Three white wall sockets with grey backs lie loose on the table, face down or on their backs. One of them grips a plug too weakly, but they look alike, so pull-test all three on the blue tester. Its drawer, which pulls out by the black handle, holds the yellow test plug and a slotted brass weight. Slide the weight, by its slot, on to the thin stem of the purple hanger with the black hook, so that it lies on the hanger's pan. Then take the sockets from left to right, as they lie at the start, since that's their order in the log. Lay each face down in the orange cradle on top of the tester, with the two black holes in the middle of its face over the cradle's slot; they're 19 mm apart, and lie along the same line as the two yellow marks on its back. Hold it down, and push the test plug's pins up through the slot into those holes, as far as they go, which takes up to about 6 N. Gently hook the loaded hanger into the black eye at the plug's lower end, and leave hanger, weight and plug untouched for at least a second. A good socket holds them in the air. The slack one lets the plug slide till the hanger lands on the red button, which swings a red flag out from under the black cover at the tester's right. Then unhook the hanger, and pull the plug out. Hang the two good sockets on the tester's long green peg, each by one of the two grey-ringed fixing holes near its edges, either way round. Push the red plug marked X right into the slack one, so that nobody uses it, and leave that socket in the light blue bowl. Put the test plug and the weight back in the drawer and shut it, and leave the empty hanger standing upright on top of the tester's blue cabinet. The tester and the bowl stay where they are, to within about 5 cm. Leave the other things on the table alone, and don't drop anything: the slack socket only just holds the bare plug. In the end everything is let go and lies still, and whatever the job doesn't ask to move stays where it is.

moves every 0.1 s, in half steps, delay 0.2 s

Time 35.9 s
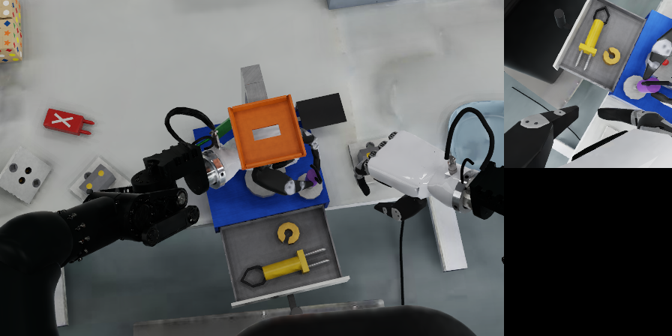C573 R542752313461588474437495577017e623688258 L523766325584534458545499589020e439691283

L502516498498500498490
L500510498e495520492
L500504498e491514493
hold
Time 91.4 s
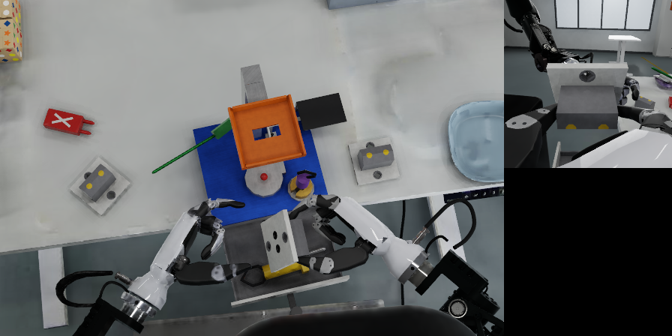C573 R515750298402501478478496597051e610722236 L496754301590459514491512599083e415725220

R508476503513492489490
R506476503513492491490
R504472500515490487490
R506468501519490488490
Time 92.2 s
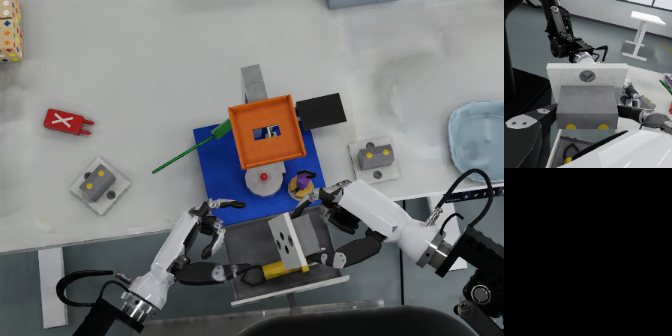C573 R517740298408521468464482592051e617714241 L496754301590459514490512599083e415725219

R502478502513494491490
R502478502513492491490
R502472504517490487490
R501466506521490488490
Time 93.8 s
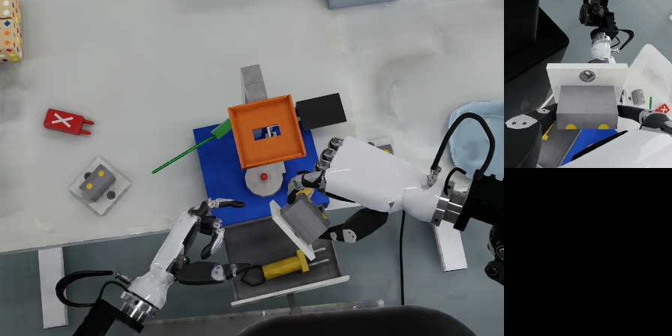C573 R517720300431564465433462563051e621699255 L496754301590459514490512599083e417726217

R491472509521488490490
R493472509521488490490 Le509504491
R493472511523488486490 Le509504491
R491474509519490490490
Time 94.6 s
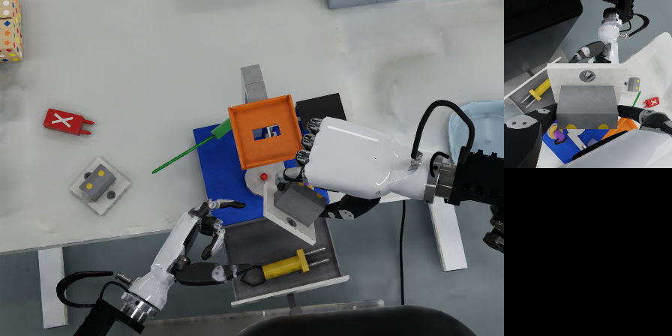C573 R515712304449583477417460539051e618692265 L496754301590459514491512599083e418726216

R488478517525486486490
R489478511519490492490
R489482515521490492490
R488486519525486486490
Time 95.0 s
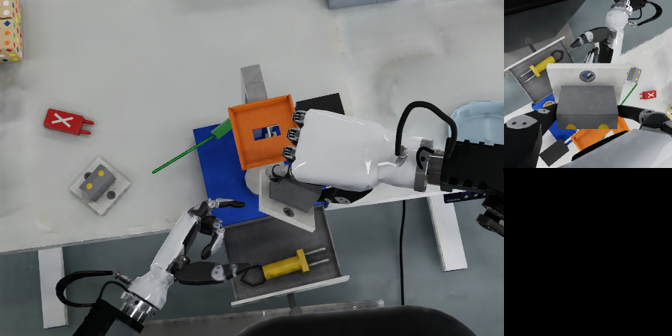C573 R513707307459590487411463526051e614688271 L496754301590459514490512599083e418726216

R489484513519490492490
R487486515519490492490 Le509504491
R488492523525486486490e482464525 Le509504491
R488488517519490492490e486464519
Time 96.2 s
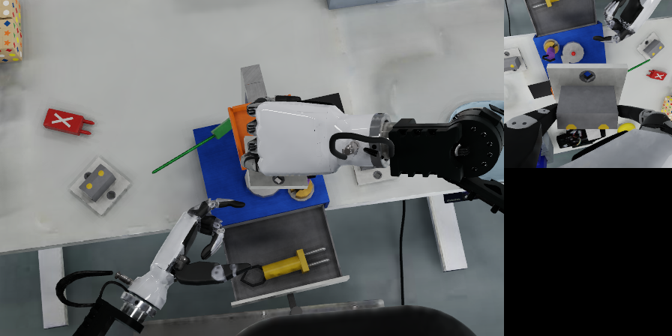C573 R508708317482597518402483493051e605675281 L496754301590459514490512599083e419727215

R492510517513492493490
R492508517513494493490e488466505
R493508515510494495490e488458503
R495488516510496499490
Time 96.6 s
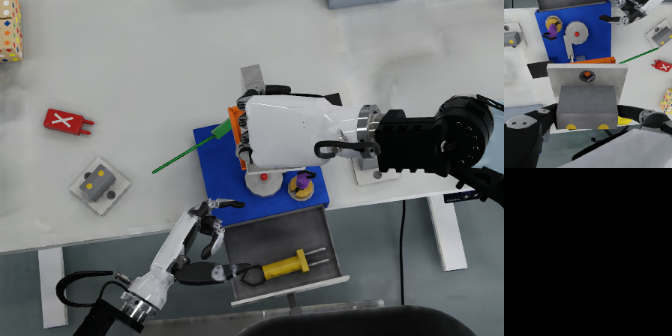C573 R506710322486595527402489486051e602671283 L496754301590459514490512599083e419727215

R497494512506498499490
R497504510506496499490 Le509504491
R497508510506496499490e490470501 Le509504491
R497508510504498496490e488464501
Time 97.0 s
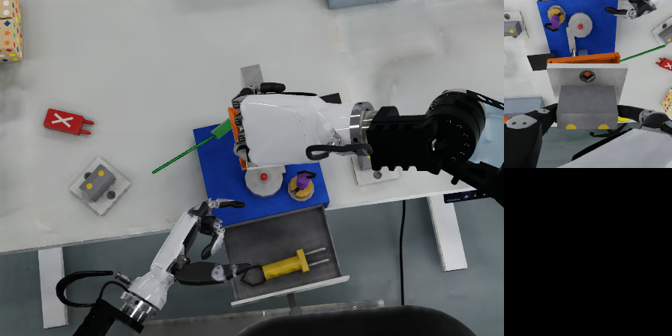C573 R506711324487594532402493482051e600666284 L496754301591460513491512599083e419727214

R495490516508498499490
R495496510506498501490
R497504508504498498490
R497504508504498498490e488474501
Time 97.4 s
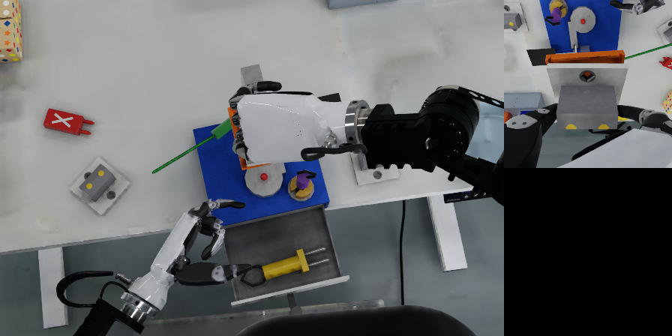C573 R505713326489593534402495481051e599662284 L496754301590459514490512599083e420727214

R497506506504498498490e488470499
R493490509508496501490
R495498508506496499490
R497504508
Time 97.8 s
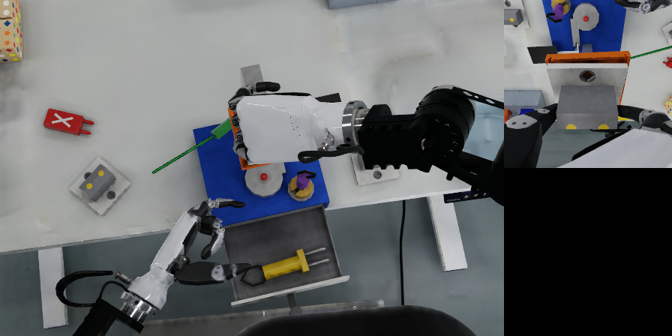C573 R505714327490593536402497479051e597659284 L496754301590459514490512599083e420727214

R497504508e488480501
R497504508504498498490e486476499
R495492510508496499490
R495496508
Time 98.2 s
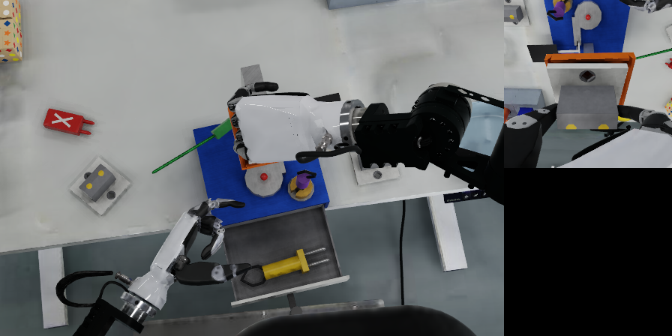C573 R505716328491592538402499478051e595658285 L496754301590459514490512599083e420727214

R498500504
hold
hold
hold
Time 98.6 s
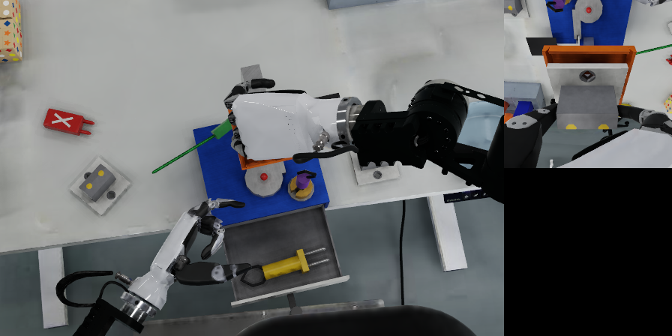C573 R505716329491591539403500477051e594657285 L496754301590459514490512599083e420727214

R500502500
R498506500
R498508500
R498510498
R500508500e492486499
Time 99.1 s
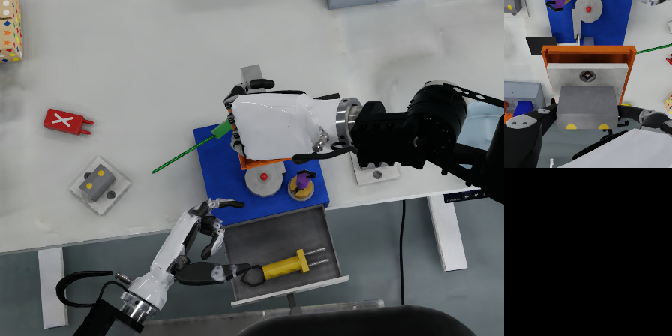C573 R505717329490591540403500477051e594656285 L496754301590459514490512599083e420727214

R500510500e490484499
R496500502
R498504502
R500506500
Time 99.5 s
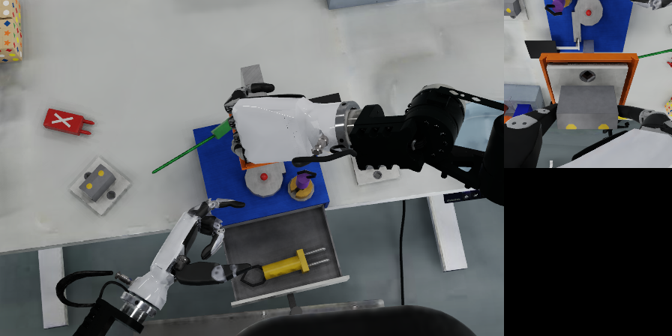C573 R505719329491591539403500477051e593655285 L496754301590459514490512599083e420727214

R500508500
R500506500
R500504500e494492499
R502504500e494492499
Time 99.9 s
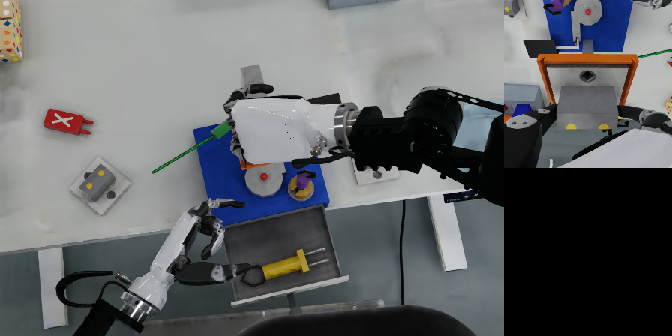C573 R504719329490591540403500477051e593656285 L496754301590459514490512599083e420727214

hold
hold
hold
hold
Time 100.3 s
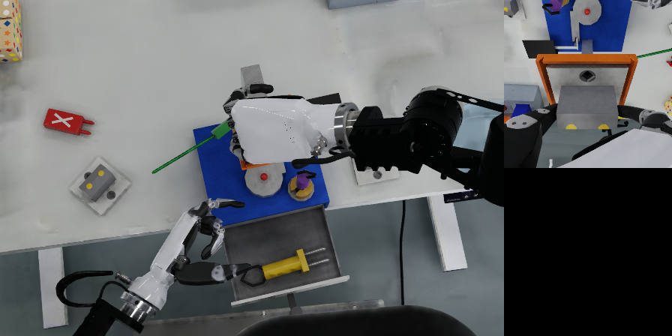C573 R504720329490591540403499477051e592655285 L496754301590459514490512599083e420727214

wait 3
R502502500500500498522 L504510498505508508500
R502502500500500498522 L510520495513514517500
R500502500500500500514 L508518497513512517500
R496494500500500502505 L508518497513514517500
R496496500 L508518497516518523500
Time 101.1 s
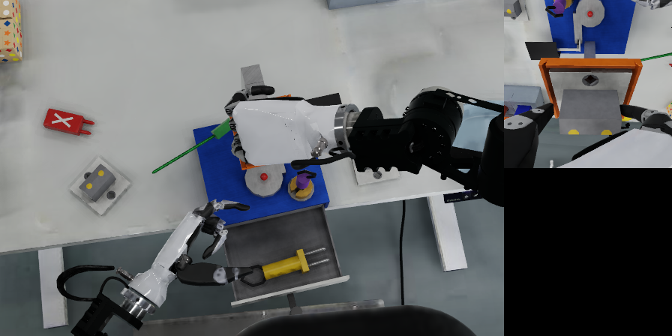C573 R505721329491591539403501477062e592655285 L497757300594466506496507600083e419727216

R501494490 L506512499514516519500
R504490478e505476488 L504506500513512513500
R508486475e509472485 L502506498511512513500
R506480476 L502506498509510513500
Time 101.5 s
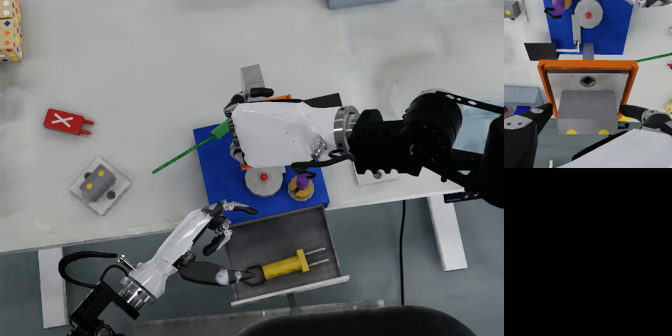C573 R505720327491592539403500477063e593654285 L499760299597478493506497600083e417727221

R505488484 L500504500505506508500
R515494489496506502500 L500500498507506507500
R523496490492512503500 L500502498509508509500
R529496490492512503500 L500502500509510511500
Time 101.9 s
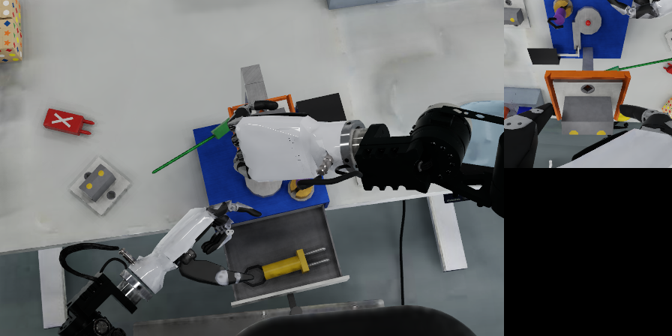C573 R506718323491592539403500477063e595650282 L499761298598486486513492599083e416726224

R529496490492512503500 L500502500509510511500
R525496492492510501500 L500500500507508509500
R527496492492512503500 L500500498507508509500
R529498492490514505500 L500500498509510511500
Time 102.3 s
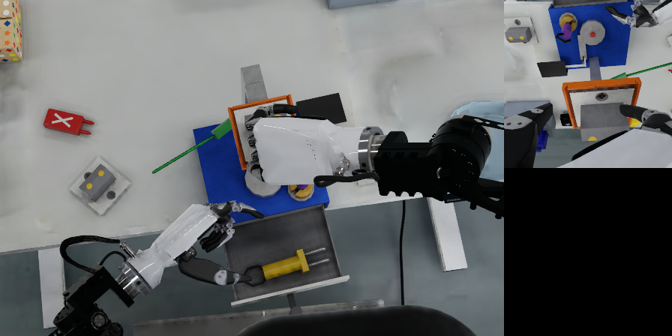C573 R511718321491594533401496485063e599650280 L500761298598494479520488597083e415725226

R531498495490514505500 L502502500511510511500
R531500495488514505500 L502502500511510511500
R525502494492510503500 L500500500507506509500
R525502494492510503500 L498500500507506509500
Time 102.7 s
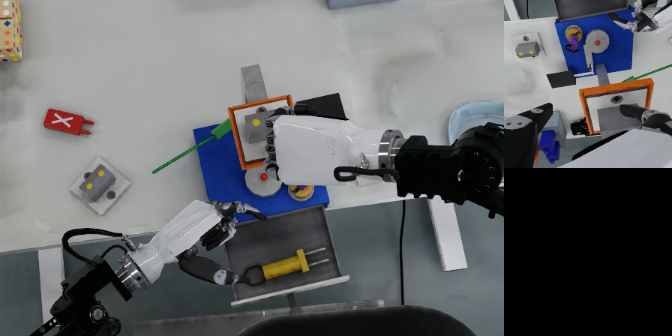C573 R517717319491596526400492495063e604650276 L500762298596504472528483594083e413723229

R527502494488514505500 L500500498509510511500
R533502495487516507500 L500500500511512513500
R531502493488514505500 L500500500511510513500
R531504495487516507500 L500500500511510513500
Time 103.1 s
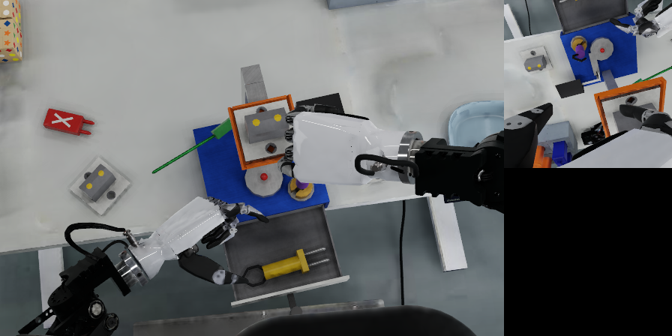C573 R521717318490597521401489502063e608650273 L500762297594512468534480592083e412722231

R530508497485518509500 L502500498513512515500
R532510497483518511500 L502502500513514515500
R522506498489512507500 L502500500507510509500
R520510500490512505500 L500500500509510511500
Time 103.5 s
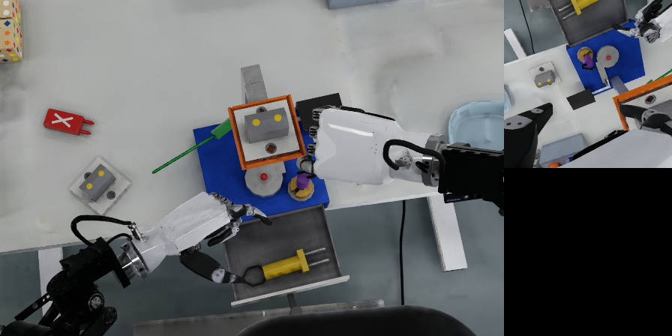C573 R527718316485598511403484516063e613652269 L500763297588525461545476586083e410720235

R522514500485514509500 L500504498513512515500
R528518502485518509500 L502502500513512515500
R520512502490512505500 L502500500507508509500
R516512503490510505500 L502500500507508509500
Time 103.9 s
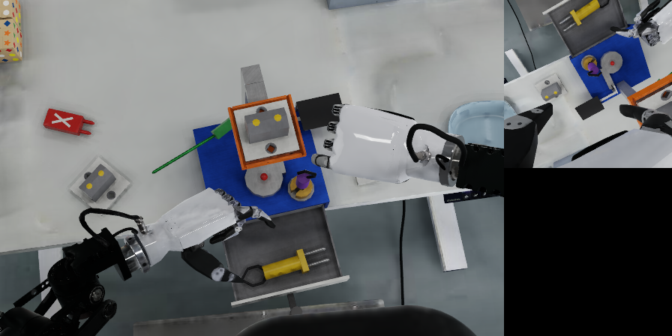C573 R532720316481598505406481527063e615653267 L501764297582536457553475581083e409719238

R518518506487514507500 L502504498511510513500
R522524506485516507500 L504504500513512515500
R518520506488512505500 L502502500509510511500
R518520506490512505500 L502502500509510511500
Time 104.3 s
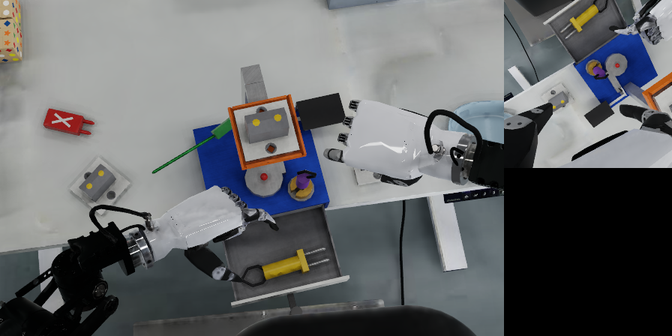C573 R534723317478597499409479535063e617655266 L501765297577544454560474576083e409717240

R518522506487514507500 L502506500509510513500
R521526508485514507500 L504504500509510513500
R519524508488514505500 L504502500509510511500
R517526508488514505500 L506502501509510511500
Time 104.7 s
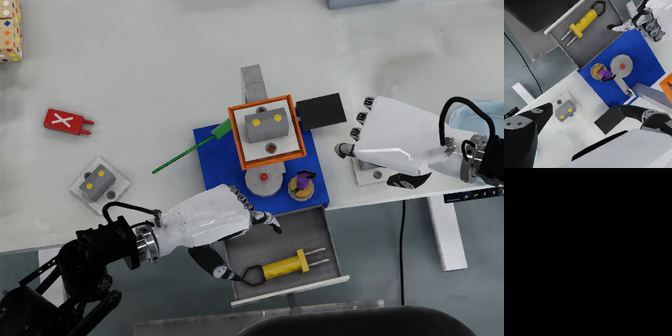C573 R538727318472596492414479546063e618657266 L501766297569555452568476569083e409716244

R517526508486512505500 L506506501509510513500
R518528506486512505500 L508504499511512511500
R516526505488512505500 L506504499511512511500
R512518505492510503500 L504502500505508506500
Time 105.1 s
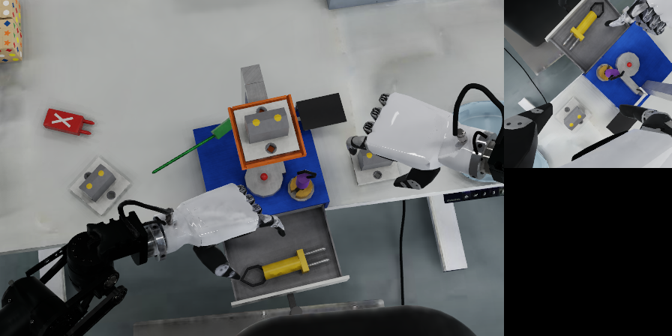C573 R541731320469594487418480554063e618659267 L502767297561563452574477564084e409715246

R512520505492508501500 L506504501505506506500
R513524507490510503500 L506508501507508511500
R516528505488512503500 L508508499507510511500
R516528505486512503500 L510506501509510511500
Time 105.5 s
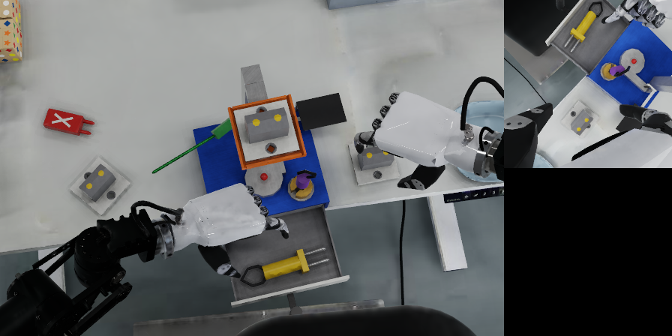C573 R544736321465592482424483562063e618661267 L503769296553570452579480557084e410714249

R512522505490510503500 L508506501507508509500
R506512501494504501500 L510510499509510513500
R502506500 L512516499511514517500
L516516499511514515500
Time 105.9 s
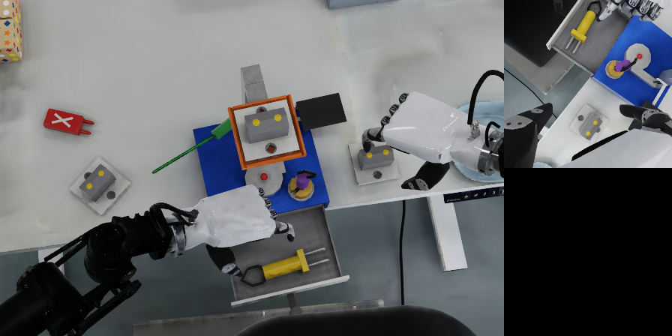C573 R546740322462590478428485568063e618663268 L504771297543577453584483551084e412714253

L510508503507508509500
L508510501505506506500e506482529
L508512503507508509500e509478533
L508514503507510511500
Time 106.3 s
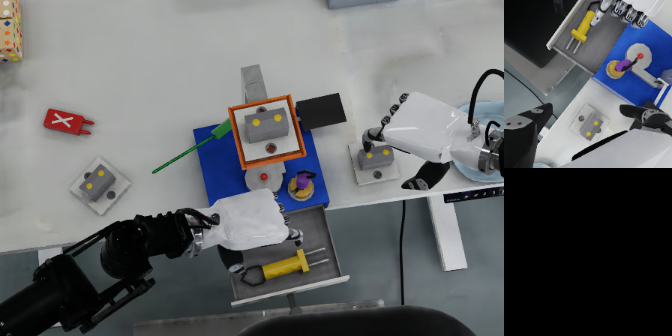C573 R546740322462590478428486568063e617663269 L507774296534582455589487544084e415713257

L510510503507508511500
L508510501505506508500
L506508501503506506500
L506508501503506506500e510480527
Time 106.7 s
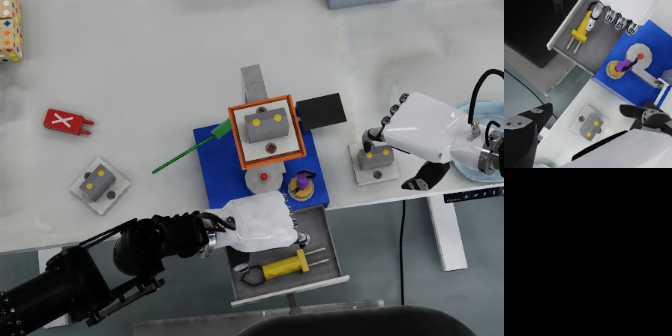C573 R546740322462590478428486568063e617663269 L509776297526586457592492539084e417710262

L506508501503506506500e510478527
L506506505504504504500
L506506503504504504500
L504508500504504504500
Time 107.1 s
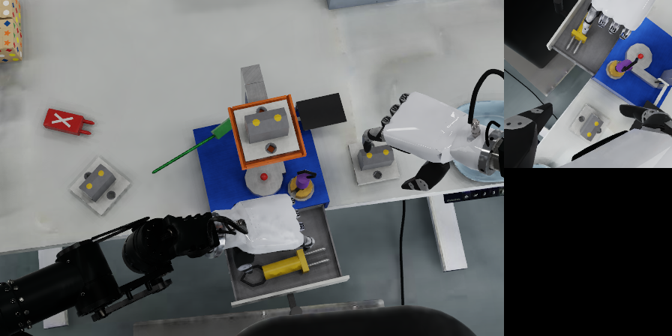C573 R546740322462590478428486568063e617663269 L510778297521588458593495536084e419708265

L504508500504504504500e510486519
L504508502504504504500e510482521
L506506503504504504500
L506506503502504504500
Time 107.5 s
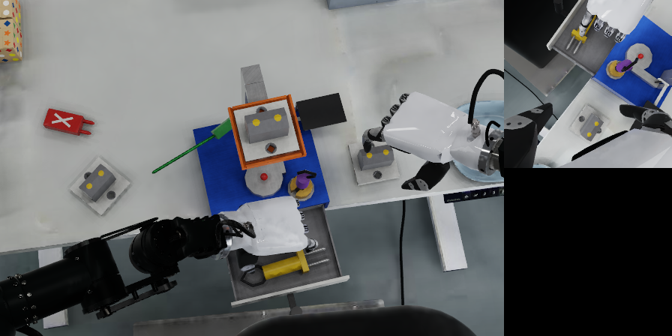C573 R546740322462590478428486568063e617663269 L511780297517590459595497533084e421707267

L506506501502504504500
L504506500504504504500
L504506500504504504500e511486515
L502504502e509486515
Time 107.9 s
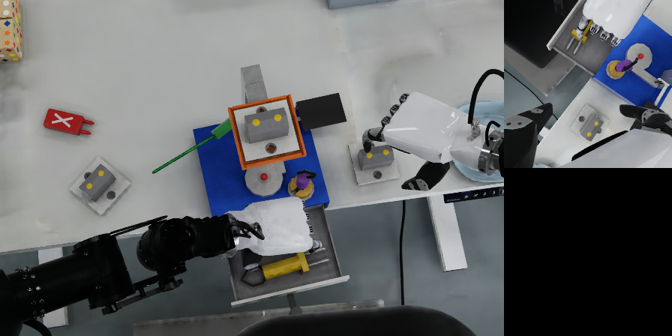C573 R546740322462590478428486568063e617663269 L512781297514591461595499530084e423706270

hold
hold
hold
hold
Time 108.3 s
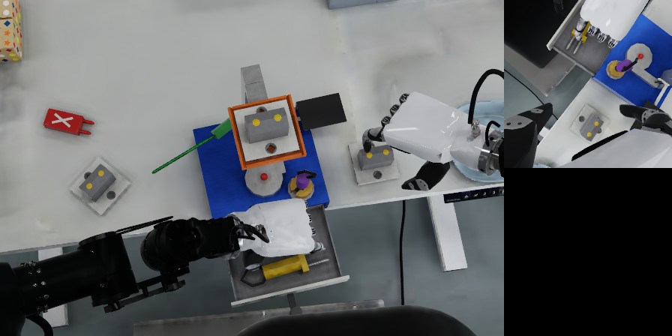C573 R546740322462590478428486568064e617663269 L512781297512591461596500529084e424705271

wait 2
R498498498492510503473 L500512498
R494498495483518509473 L501524494
R494498495485514509487 L499524492
R496500496485514509500 L501524492
R496500496483518509500 L501528494
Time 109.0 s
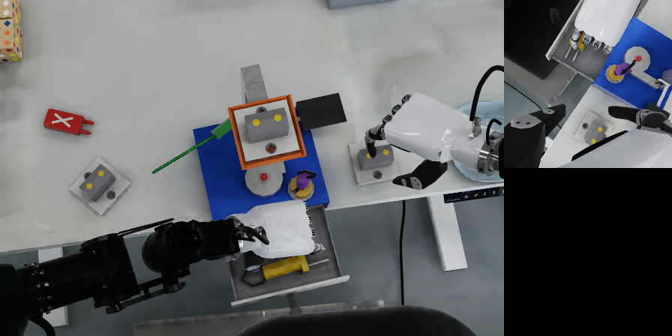C573 R545740322457586474434489574040e618663268 L512784297512591461596500529084e425706271

R499502494485516507500 L499526494498498500500e510500505
R499500492483518509500 L498514496e507492509
R497500492477522512500
R497504488475524514500 L500498500500500500466
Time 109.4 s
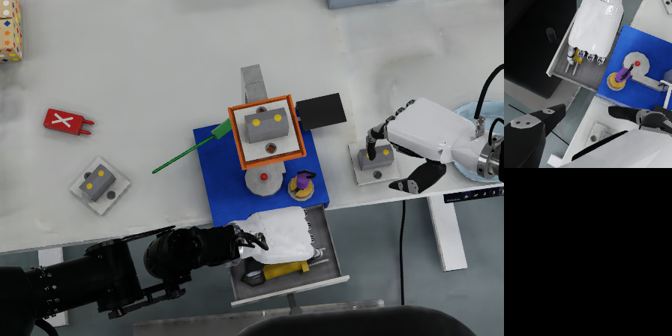C573 R544740320447579470445495584040e618664268 L512789295513591461595500530084e426707271

R499506486475524514500 L500500500500500500466
R499506484475524512500 L500500500500500500486
R499506484477524512500 L500500500500500502488
R500508480477522514500 L500500500500500500488
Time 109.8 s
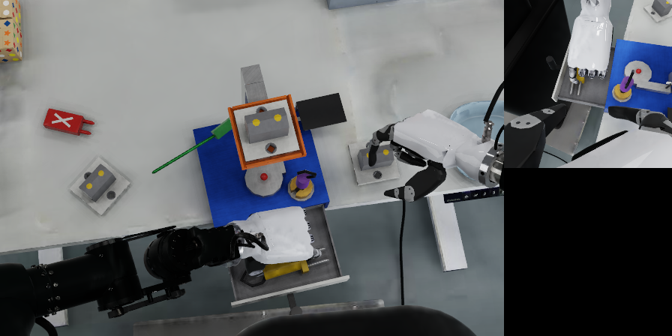C573 R544741318435568466459506591040e619665267 L512789296513591461595500530069e427706271

R502508480475524514500 L500500500500500500488
R503506486481518508500 L500488500
R503504490490512505500 L498476500e493480509
R501502492492510505500 L502468502e491476511
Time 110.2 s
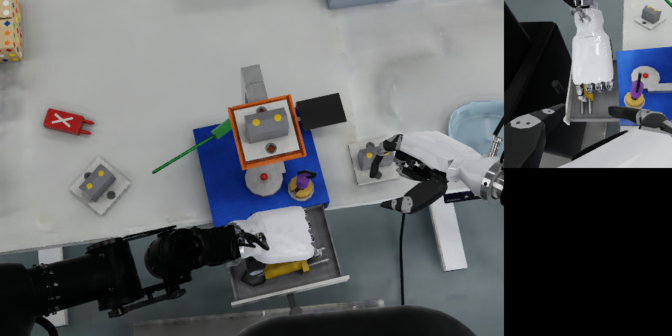C573 R544743314424556467473519594040e621666265 L512788295512591461595500530069e427706272

R501504492489510507500 L500470502
R501504494490510505500 L500470500
R500502496496506504500 L500480502
R500500496496506504500 L504480502500496498490
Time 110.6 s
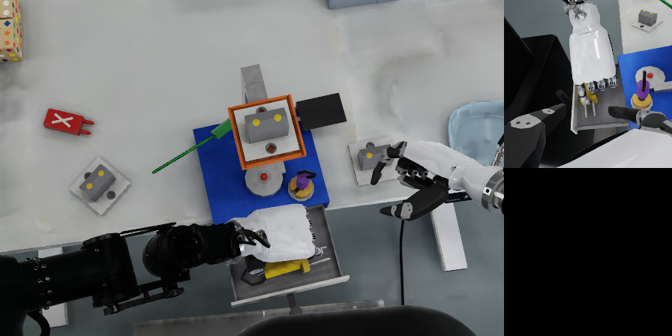C573 R544744312419550469479526594040e622667264 L512783295512591460595500530069e425703273

R501502492492508505500 L506476503498490498490
R501504490490510505500 L510470503496488498490
R503504490487512507500 L510472503496490498490
R503502494492510505500 L508476503498492496490
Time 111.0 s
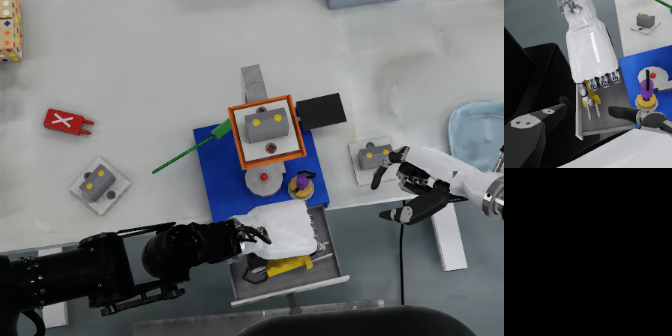C573 R544744311416545470484531594040e622667263 L514777296516590460593500536069e424701273

R501504492492510505500 L510478503496488496490
R501506490487512507500 L514478503494482495490
R501508488485512507500 L516476501492482495490
R501506490490510505500 L516478499494486495490
